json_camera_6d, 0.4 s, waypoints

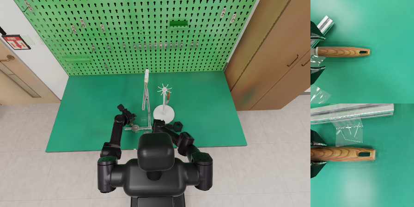R -6 279 1481, -13 56 82, -1 83 -56, 23. L -227 166 1480, -6 37 93, 74 -61 29, 43. Camera 1430, -2 -52 -86
{"right": {"position": [-0.006, 0.279, 1.481], "rotation": [0.991, 0.082, 0.103, -0.010, 0.828, -0.561], "gripper": 0.023}, "left": {"position": [-0.227, 0.166, 1.480], "rotation": [-0.673, -0.702, 0.233, 0.737, -0.612, 0.289], "gripper": 0.043}}

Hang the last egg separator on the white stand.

{"right": {"position": [0.014, 0.228, 1.416], "rotation": [0.970, -0.236, 0.064, 0.243, 0.896, -0.372], "gripper": 0.000}, "left": {"position": [-0.227, 0.166, 1.480], "rotation": [-0.673, -0.701, 0.234, 0.737, -0.612, 0.288], "gripper": 0.042}}
